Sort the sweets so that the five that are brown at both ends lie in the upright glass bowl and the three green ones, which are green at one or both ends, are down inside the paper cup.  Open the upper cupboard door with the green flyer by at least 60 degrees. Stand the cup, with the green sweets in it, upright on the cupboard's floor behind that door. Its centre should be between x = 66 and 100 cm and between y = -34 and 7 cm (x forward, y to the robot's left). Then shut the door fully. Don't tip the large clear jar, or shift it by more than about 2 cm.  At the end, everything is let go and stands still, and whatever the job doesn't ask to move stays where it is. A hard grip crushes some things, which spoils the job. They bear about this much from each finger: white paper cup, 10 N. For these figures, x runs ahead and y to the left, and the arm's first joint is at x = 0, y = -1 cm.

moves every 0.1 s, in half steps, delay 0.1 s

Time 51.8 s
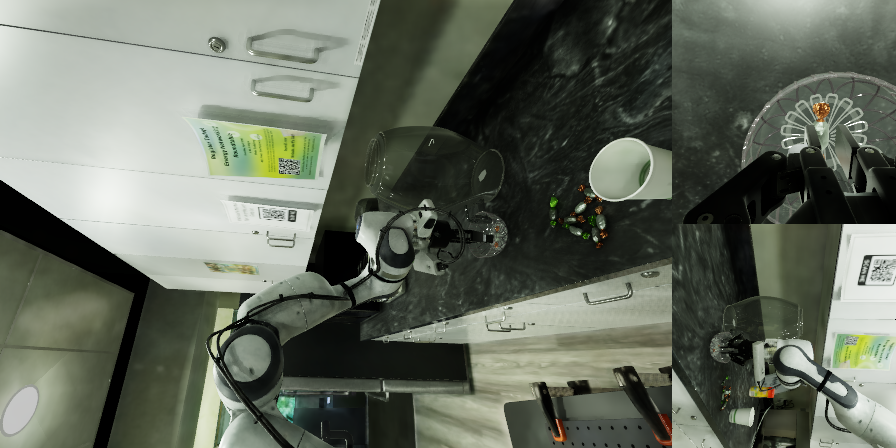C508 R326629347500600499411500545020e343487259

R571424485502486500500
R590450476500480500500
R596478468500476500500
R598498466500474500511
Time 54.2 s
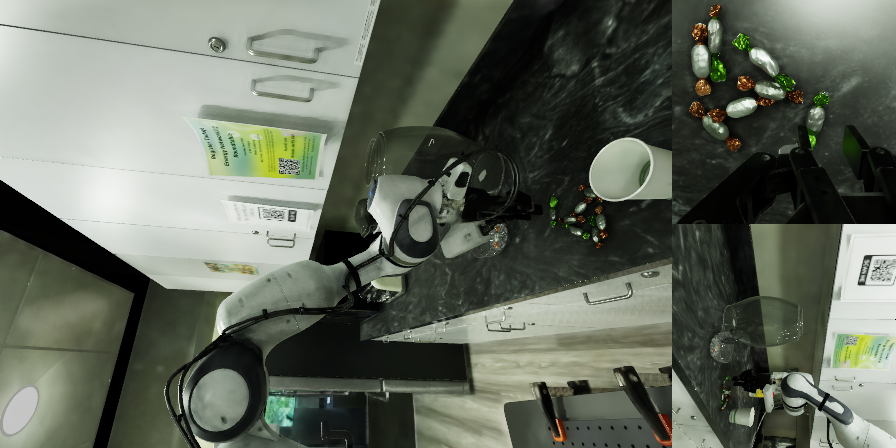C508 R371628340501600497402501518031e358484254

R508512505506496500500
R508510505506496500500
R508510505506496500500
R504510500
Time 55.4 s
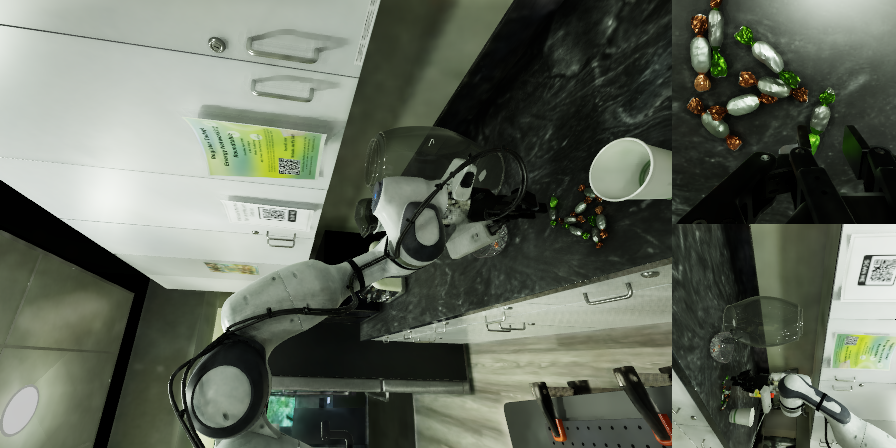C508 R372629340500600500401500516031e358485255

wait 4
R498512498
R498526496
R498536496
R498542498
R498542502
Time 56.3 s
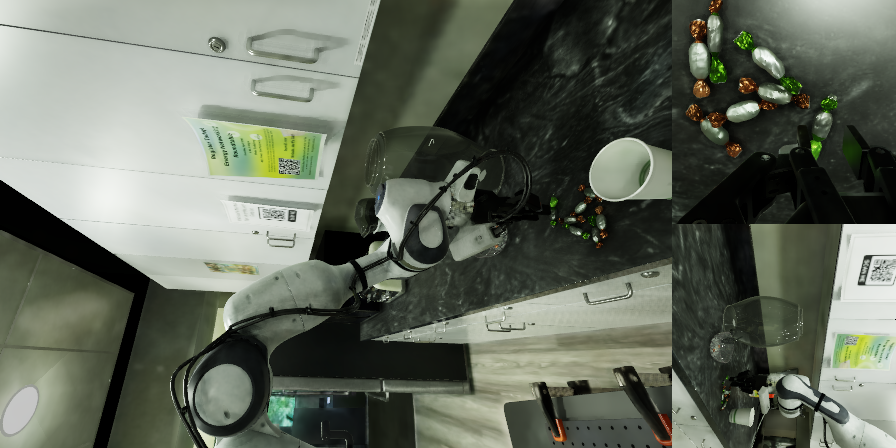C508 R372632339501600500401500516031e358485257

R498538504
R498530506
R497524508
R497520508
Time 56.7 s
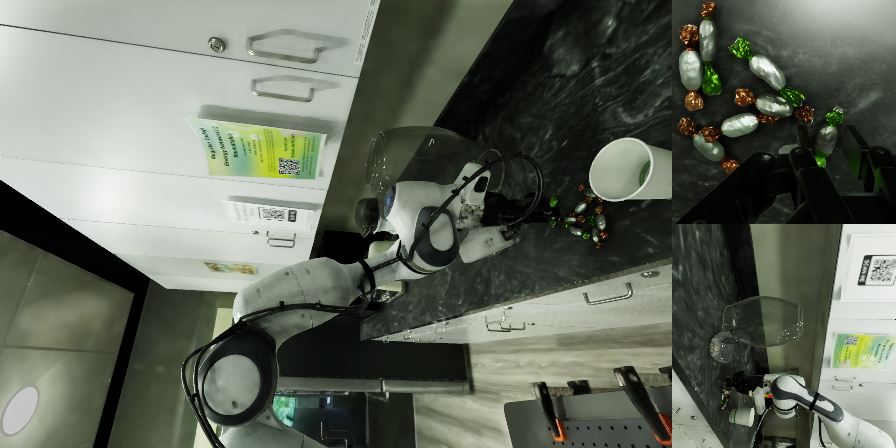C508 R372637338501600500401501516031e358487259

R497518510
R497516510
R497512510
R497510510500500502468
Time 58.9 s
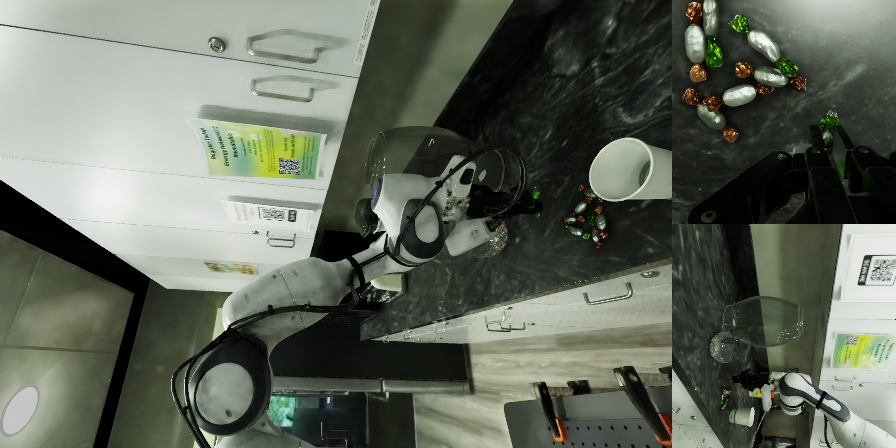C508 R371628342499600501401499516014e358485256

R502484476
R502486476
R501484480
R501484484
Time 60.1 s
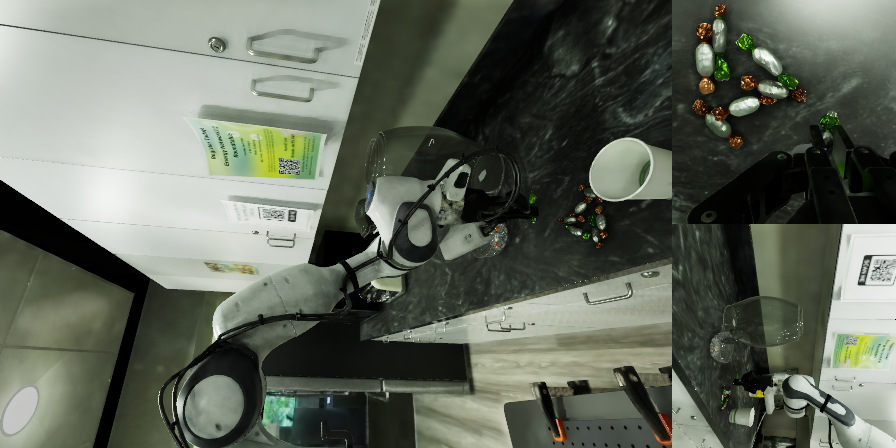C508 R371626339499600499401499516014e358483253

R502504504
R502504504
R502504504
R502504504
R500504504
R500504504
R500502504
R500502506
R500500506
R500500506
R514490493498506504490
R529482480495510510490
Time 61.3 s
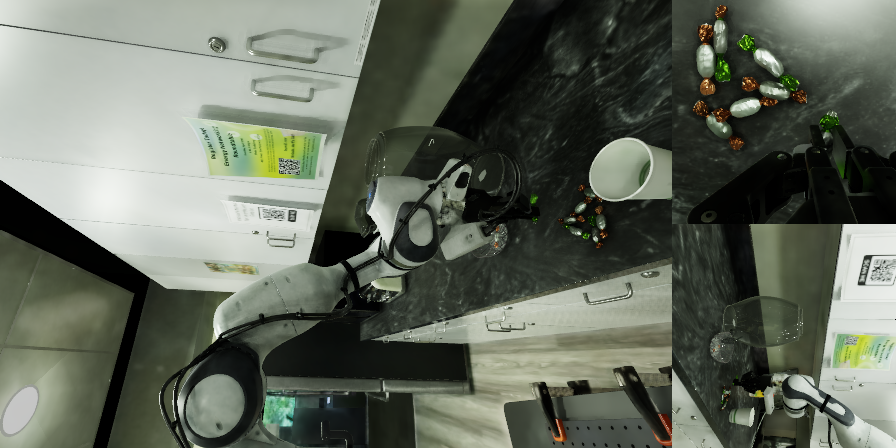C508 R372626339499600499401500517014e359483253

R547472459491516515490
R556460443486520523490
R548452441488518525490
R548444443488518525490
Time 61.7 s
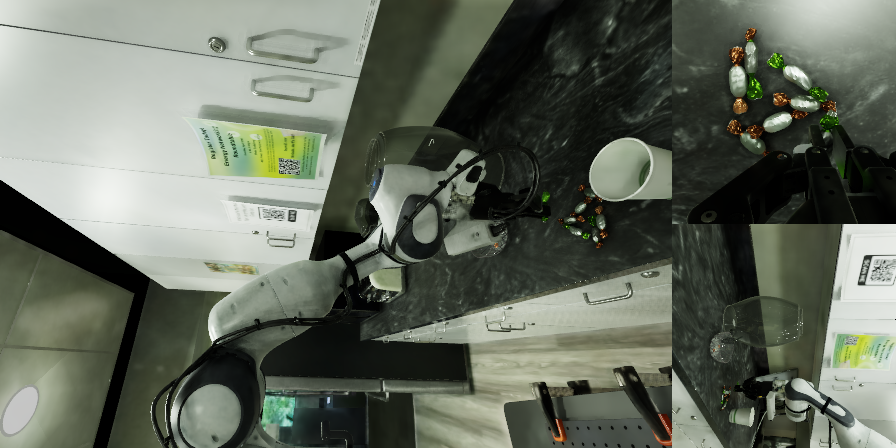C508 R381624333493600494404495528014e362482251

R546440445486518525490
R544438445486518527490
R559426448482522527490
R575416451478528527490
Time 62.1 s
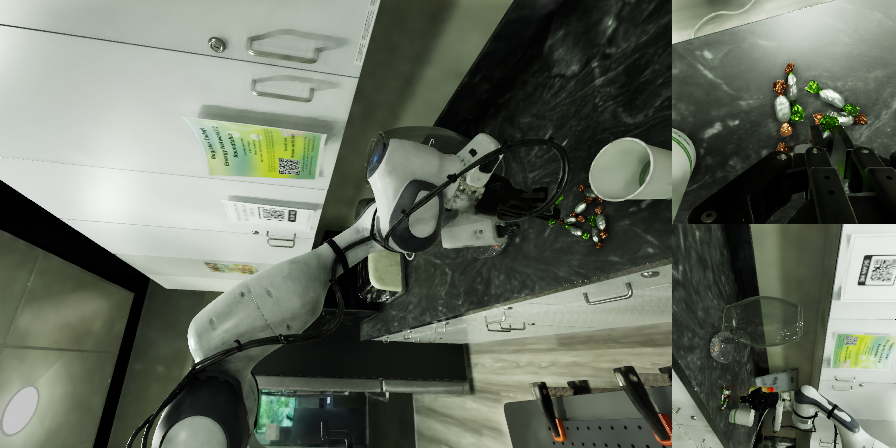C508 R391617325482597487409489540014e366480246

R587404463473530522490
R590398478469532520490
R585414493467534516490
R580436505465532514490
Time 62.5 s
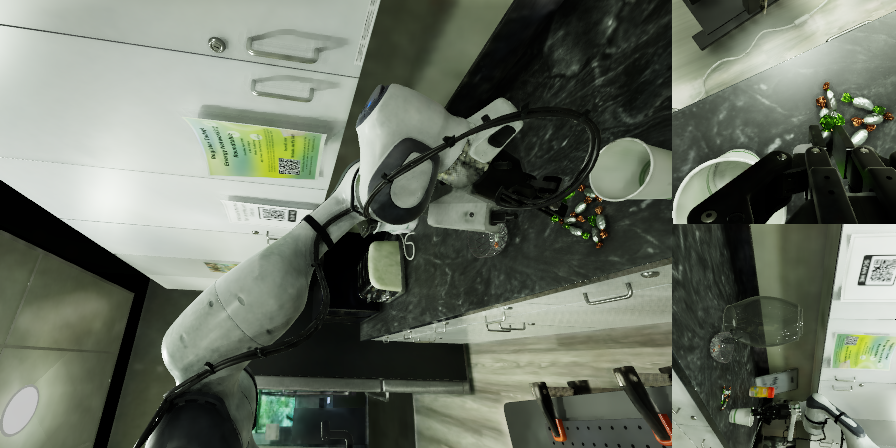C508 R406603318471593477418488557014e371481246

R559466512471524510490
R561492518469524510490
R565506522465526512490
R561534524467524512490
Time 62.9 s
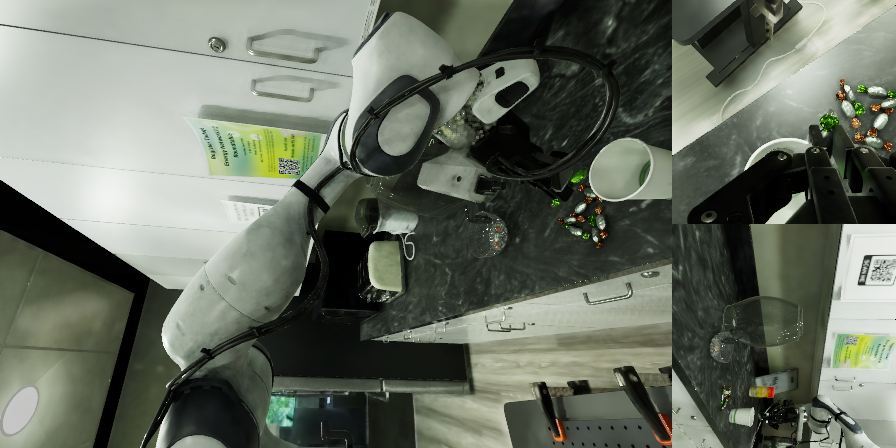C508 R417598318463587468428495569014e377488252

R556560528473522512490
R532580526483514511490
R511586523491508509490
R495570522495504508490
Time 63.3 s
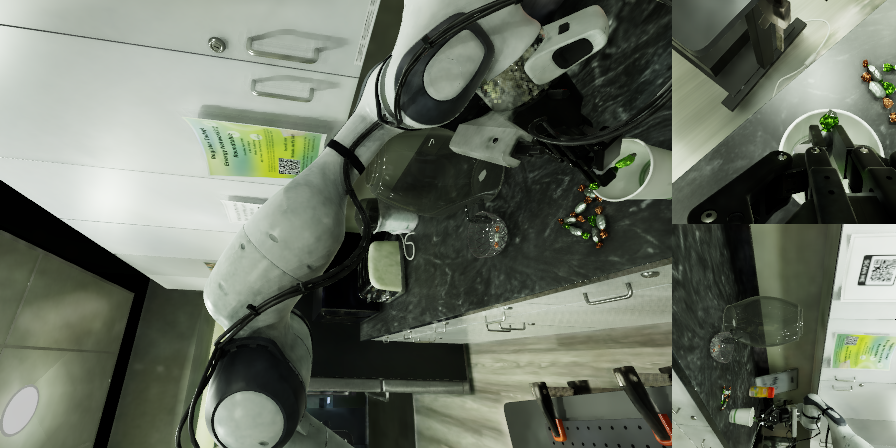C508 R425609318458582461434502575014e385499262

R489552521500504506490
R488526523504504504490
R488508523506504504490
R488496523506504504514
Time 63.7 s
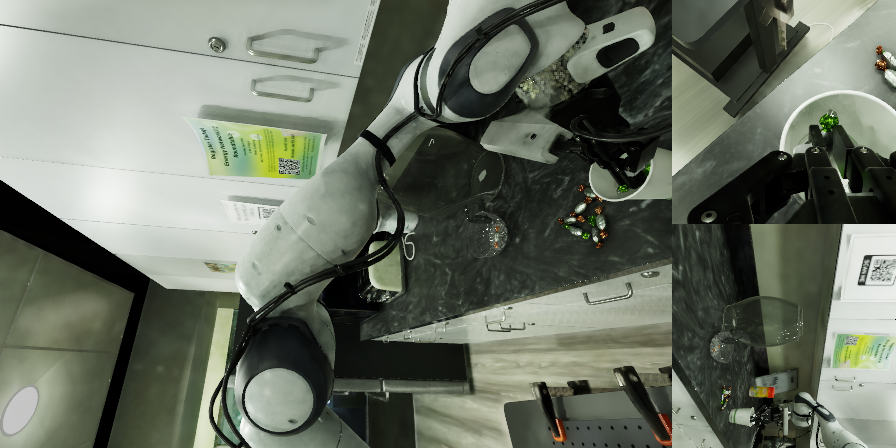C508 R425617318457581459434503575014e387504265

R489492521506504504506
R489494519506504504506
R487496517506502504500
R489496511
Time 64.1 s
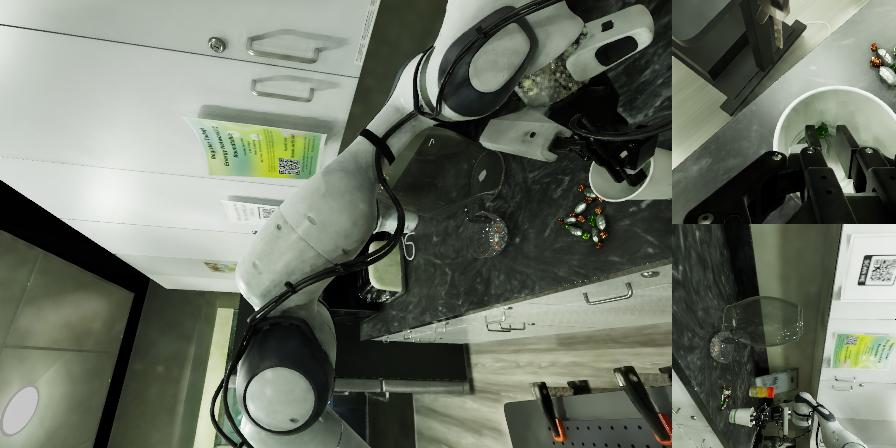C508 R425616320456581461435501576020e387505265

R494498508
R496498504
hold
hold
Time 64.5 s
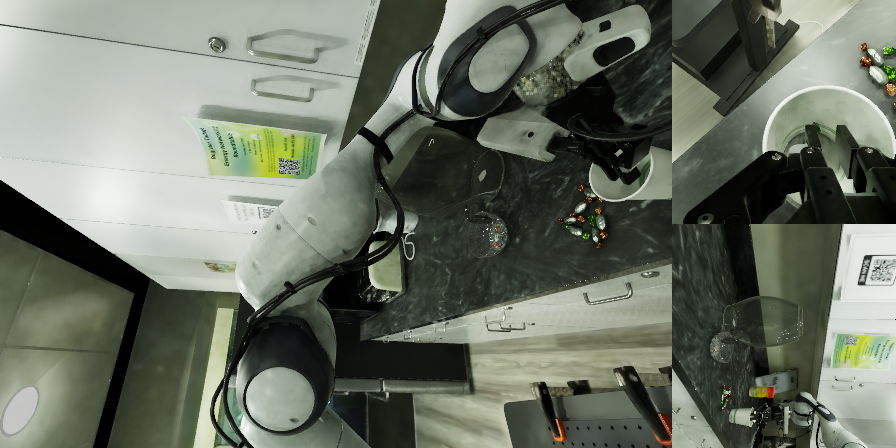C508 R424616321455581462435500576020e387505265

hold
hold
R502478496
R502454496
R490430499506500494500
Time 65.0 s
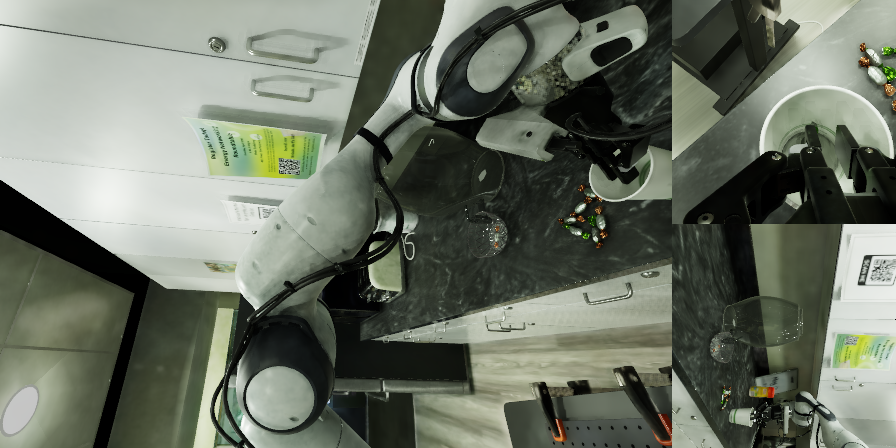C508 R424615322456581462435500576020e386503265

R478408503511502489500
R456424505521504479500
R438450502528506472500
R422478497532510466500
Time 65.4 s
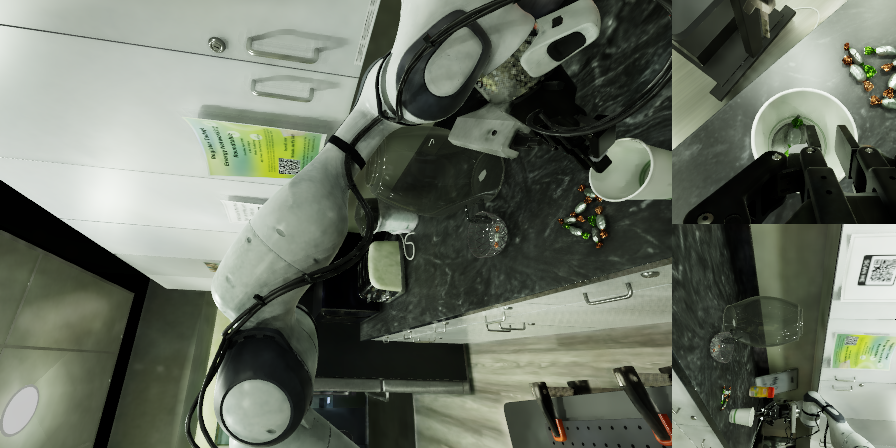C508 R423605327463588471435497576020e381496260

R413492488534510466500
R407504482534510462500
R405510478533510460500
R403522474527508462500
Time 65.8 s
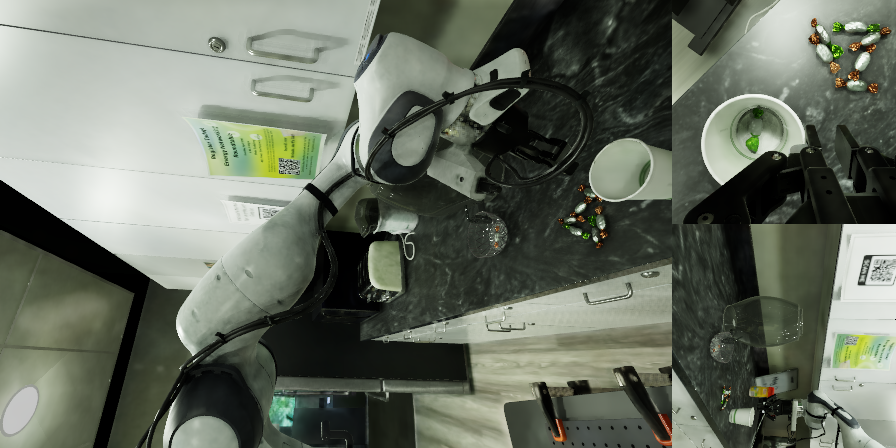C508 R412605332479597489437495578020e371484250

R403534474523508461500
R409538476518506465500
R413544480518506465511
R417546487520506465511
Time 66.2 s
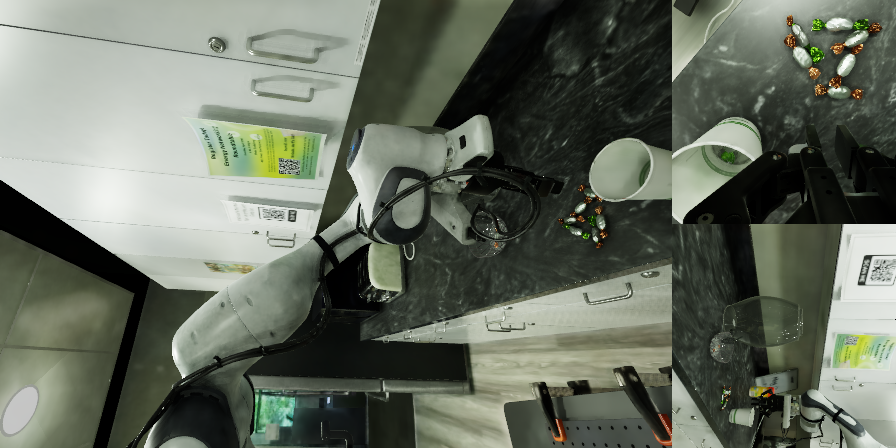C508 R400612332497600500439498579022e363478244

R427540487518504471509
R435542490518504475500
R450538491517504479500
R462538494515502483500
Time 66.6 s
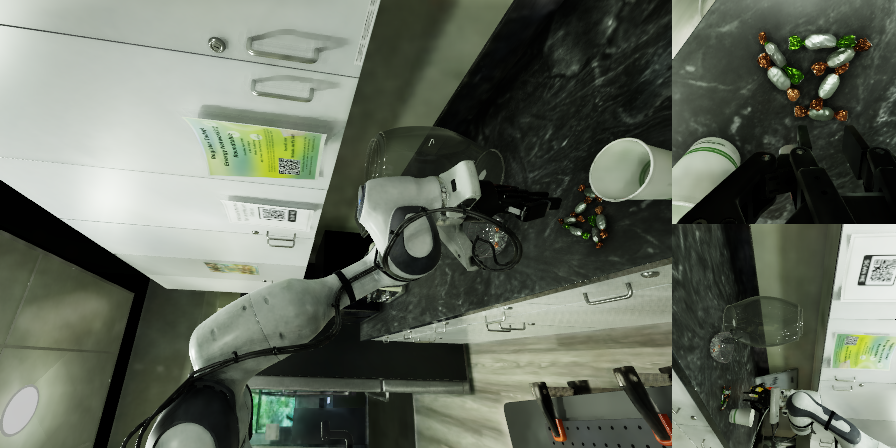C508 R390619333512599508440501580031e359478244

R470538494513502487500
R476530494509502491500
R484528497506502492500
R488524497
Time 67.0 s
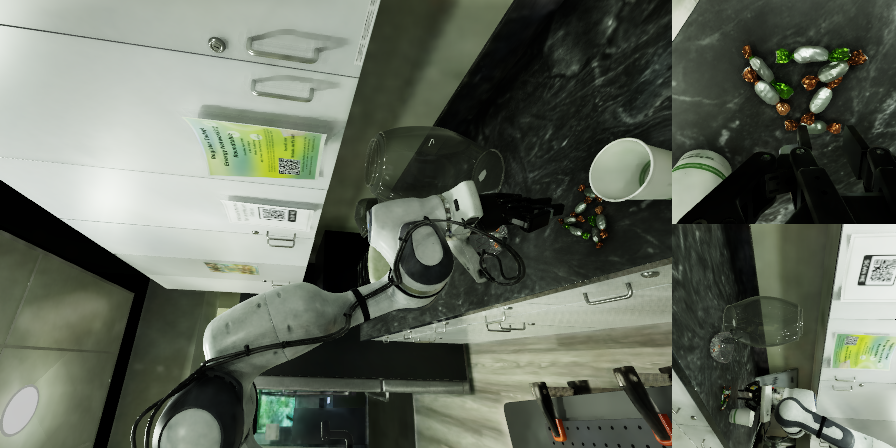C508 R387624333518598513441500581031e357479247

R492522497
R492522495
R494522498
R492522499
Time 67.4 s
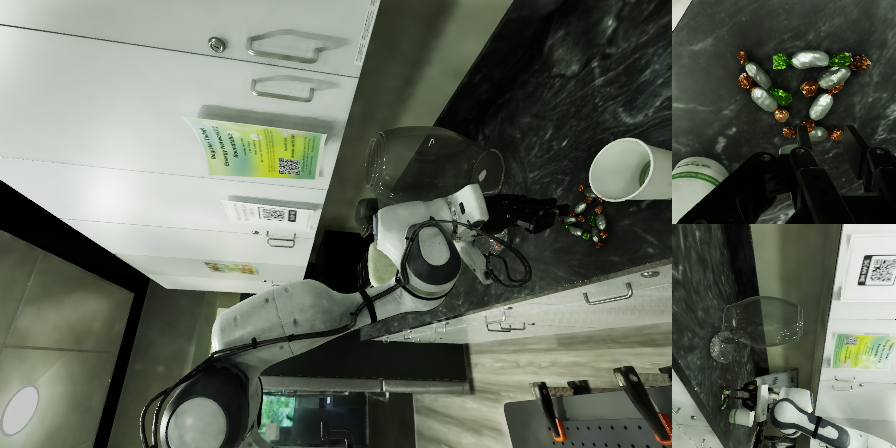C508 R387627333519597513442500581031e356481250

R492518499
R492512499
R492508501
R494504502
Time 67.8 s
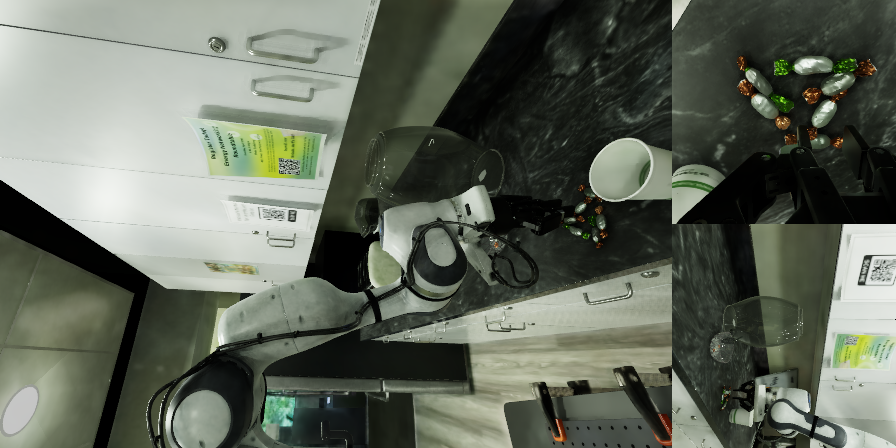C508 R387629333519597513442500581031e356482251

R494502502
R494502502
R494502500
R496500500
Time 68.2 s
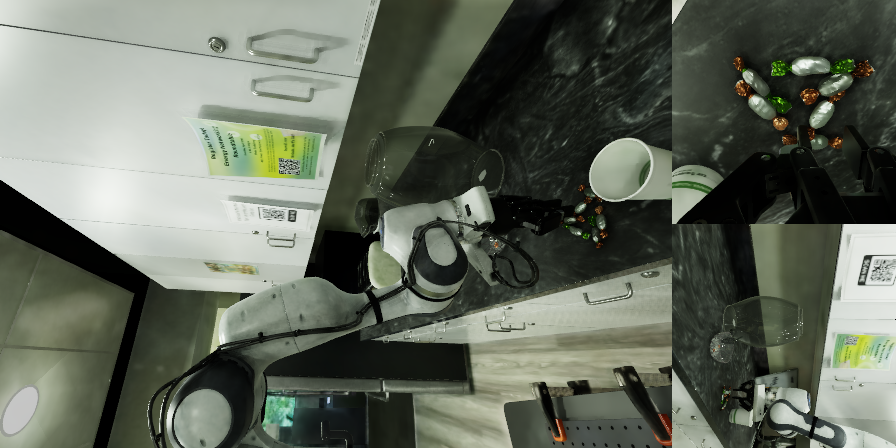C508 R387629333519597514441500581031e356482251

hold
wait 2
R500514498
R500528498
R502536500
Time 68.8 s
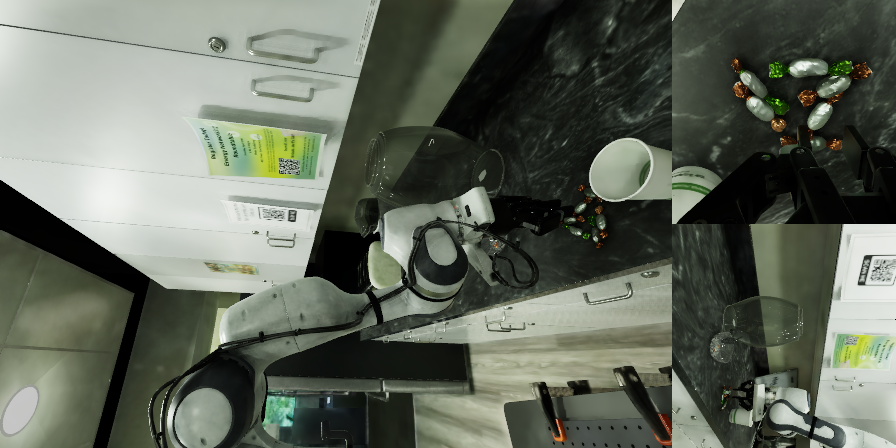C508 R387630333519597514441500581031e356482253

R502540500
R506536502
R508530506
R509522509
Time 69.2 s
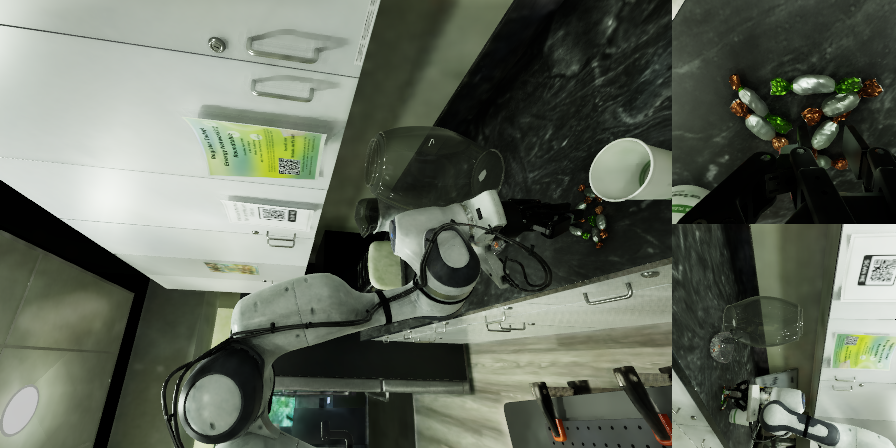C508 R386636332519597514441500581031e355485256

R509516511
R509512509
R507512508
R508508506
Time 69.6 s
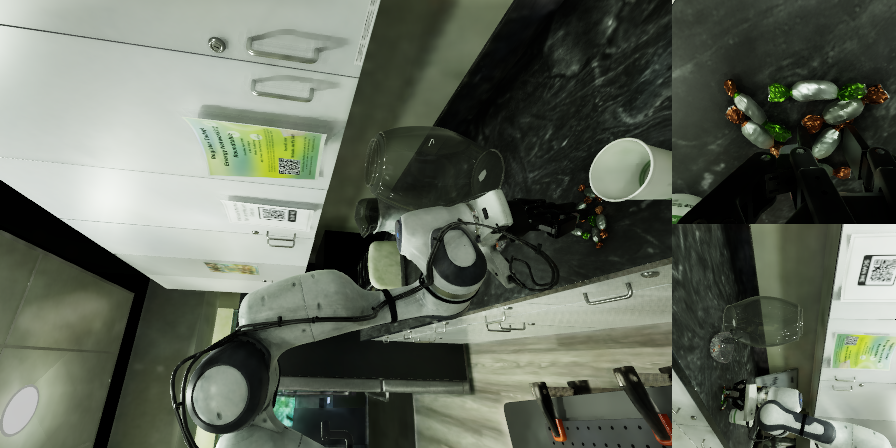C508 R386638333519597514441500581031e355486258

R508506505
R508504505500500500468
R508504505500500500468
R508504505500500500471
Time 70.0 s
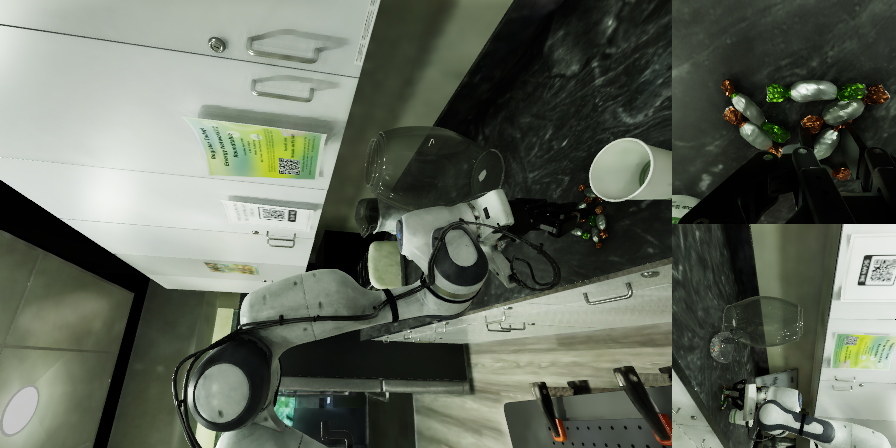C508 R386638333519597515441500581018e355487258

R506506500500500500481
R506506500500500500482
R504506500500500500482
R504506500
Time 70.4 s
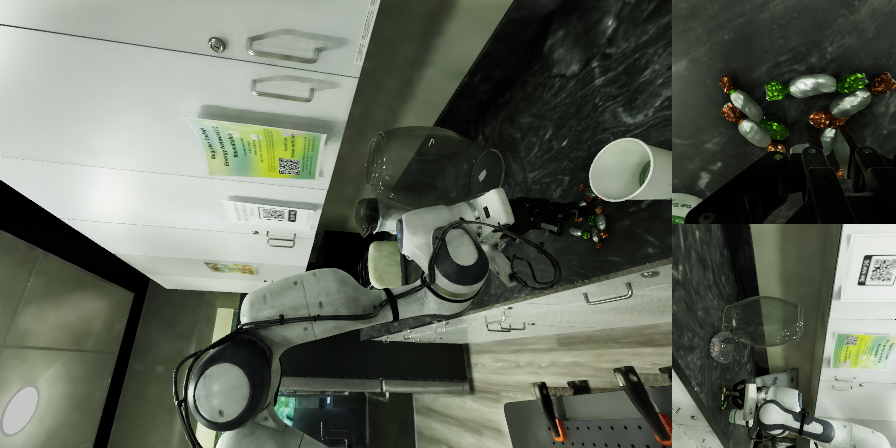C508 R387638334519597515441499581018e355487259

R502506498
R502506498
R502506498
R502484498
R500462498
R500434498
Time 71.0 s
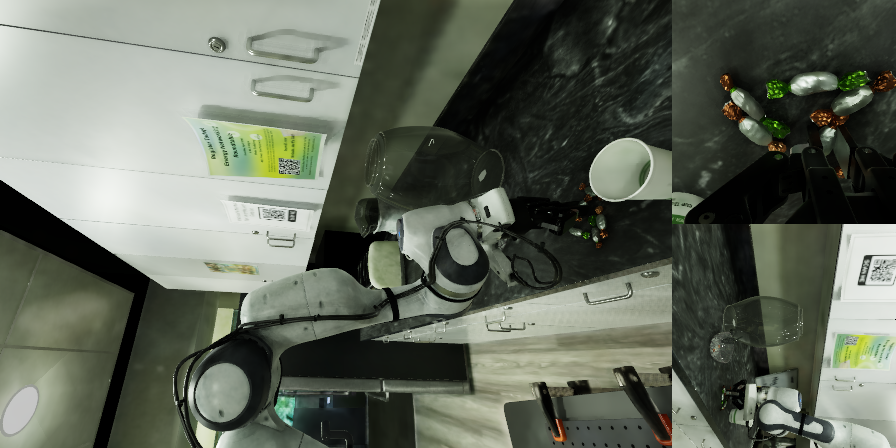C508 R387638334519597515441499581018e356486258

R498406498
R496414494
R493432490
R491456483
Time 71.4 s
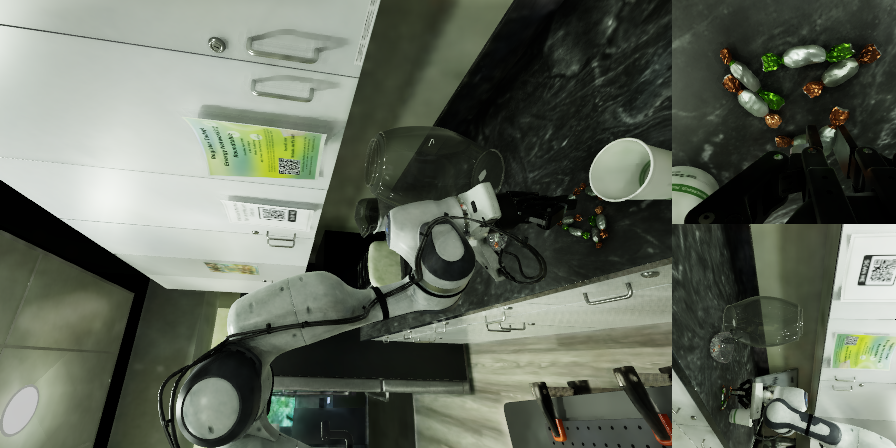C508 R388629336520597516442499582018e356483254

R489474477
R489482477496496502490
R489482477496496502490
R489482481
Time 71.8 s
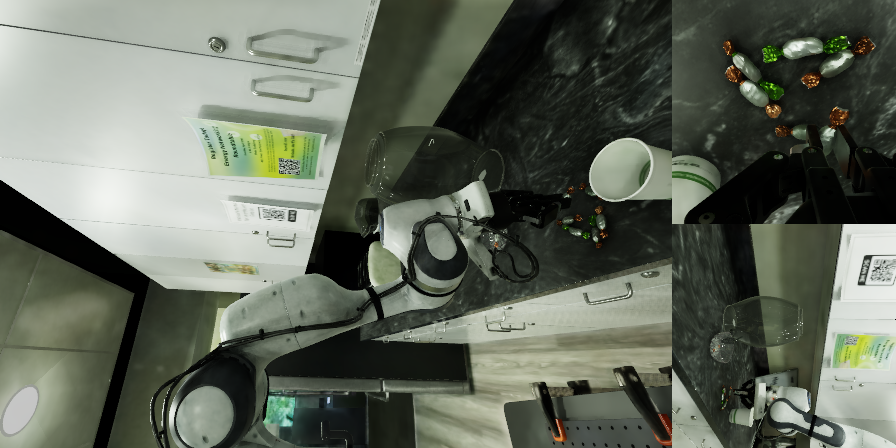C508 R388628335520597515442500581018e356482251

R489484485
R491488491
R492494495
R494500502
